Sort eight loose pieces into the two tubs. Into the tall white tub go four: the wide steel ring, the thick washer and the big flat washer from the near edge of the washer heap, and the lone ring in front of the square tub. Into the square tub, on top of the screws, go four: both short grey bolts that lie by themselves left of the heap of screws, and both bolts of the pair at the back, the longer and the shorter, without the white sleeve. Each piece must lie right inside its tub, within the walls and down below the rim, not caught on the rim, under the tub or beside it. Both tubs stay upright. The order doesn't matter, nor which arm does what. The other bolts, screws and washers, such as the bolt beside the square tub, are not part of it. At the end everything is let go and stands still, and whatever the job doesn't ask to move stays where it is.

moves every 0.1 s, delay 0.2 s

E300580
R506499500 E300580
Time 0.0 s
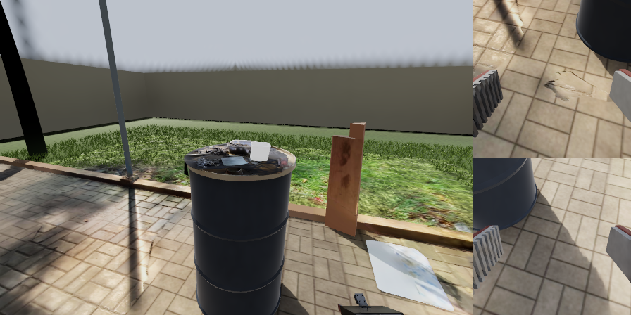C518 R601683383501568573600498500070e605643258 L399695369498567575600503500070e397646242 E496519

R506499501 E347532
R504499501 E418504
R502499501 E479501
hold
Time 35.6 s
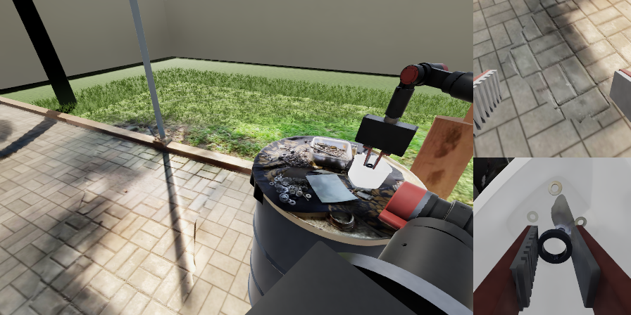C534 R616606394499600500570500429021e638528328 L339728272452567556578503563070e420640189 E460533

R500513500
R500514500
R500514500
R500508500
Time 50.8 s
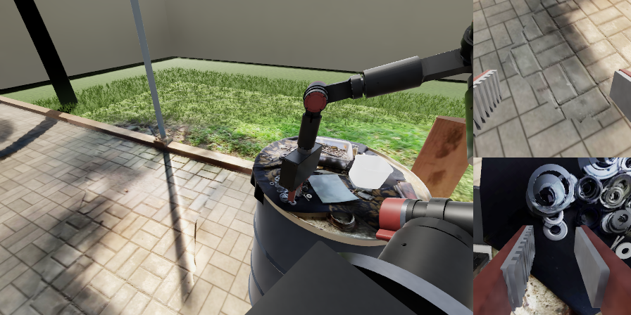C534 R544614365500600500570500571027e605509348 L339728272452567556578503563070e420640189 E460533

R500502499
R500502500
R500504500
R500504500
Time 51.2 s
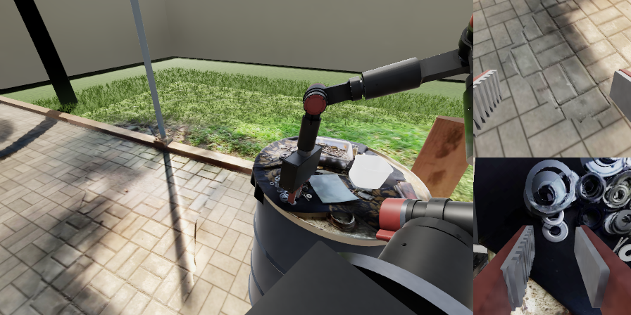C534 R544616364500600500570500571027e605509348 L339728272452567556578503563070e420640189 E460533

R500504500
R500503500
R500502500
R500503500
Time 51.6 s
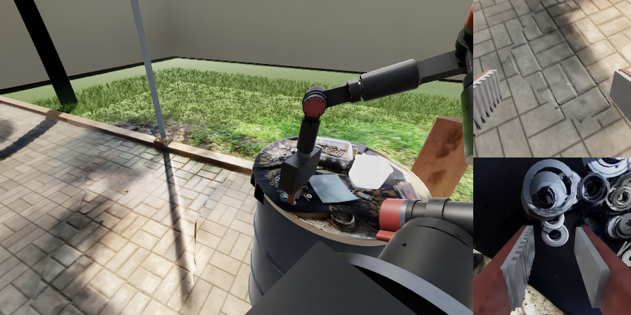C534 R544617364500600500570500571027e604510349 L339728272452567556578503563070e420640189 E460533

R501504500
R501504500
R500503500
R500502500
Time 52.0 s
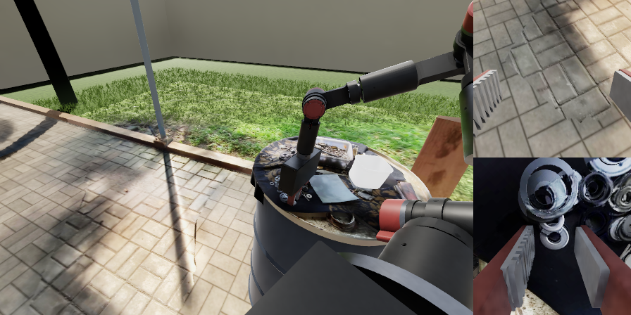C534 R544619365500600500570500571027e604510349 L339728272452567556578503563070e420640189 E460533

R500502500
R500503500
R500503500
R500503499
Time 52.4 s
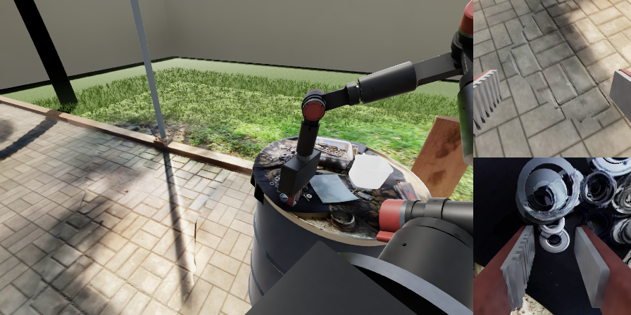C534 R544620365500600500570500571027e603510350 L339728272452567556578503563070e420640189 E460533

R500503500
R500503500
R500500500
R500500500
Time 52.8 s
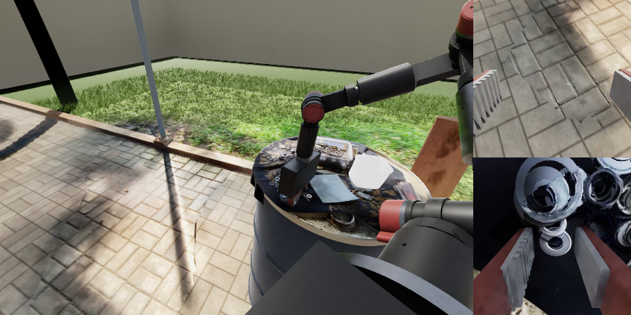C534 R544621364500600500570500571027e603511350 L339728272452567556578503563070e420640189 E460533

R500500500
R500499500
hold
R500500500500500500474
R501500500500500500474
R501499500500500500482
